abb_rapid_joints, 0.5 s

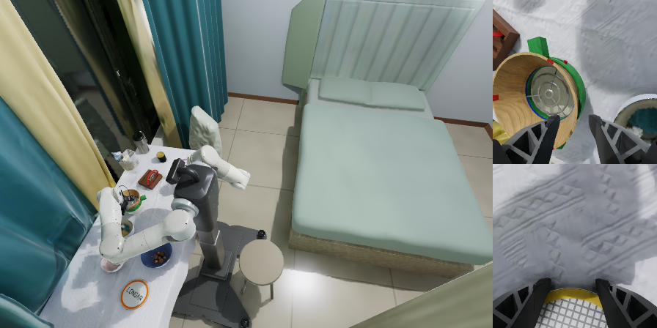R joints -133 -83 117 -133 -42 43 74, 186 -288 3, 30 18 -94, 50 -87 0, 45. L joints 6 -58 1 -91 6 -6 -67, 462 3 157, 13 -29 -95, -40 86 -31, 29. Camera -374 658 1519, 10 -62 -78, -99 -16 0
T_ROB_R: MoveAbsJ [-132.8,-82.9,117.5,-133.2,-41.6,43.3,74.1], vmax, fine, tool0;
T_ROB_R: g_MoveTo 45.0;
T_ROB_L: MoveAbsJ [5.9,-58.0,0.9,-90.7,6.3,-6.0,-67.2], vmax, fine, tool0;
T_ROB_L: g_MoveTo 28.8;

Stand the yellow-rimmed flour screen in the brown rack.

T_ROB_R: MoveAbsJ [-134.8,-82.3,118.4,-133.6,-39.7,42.8,73.0], vmax, fine, tool0;
T_ROB_R: g_MoveTo 44.5;
T_ROB_L: g_MoveTo 30.1;
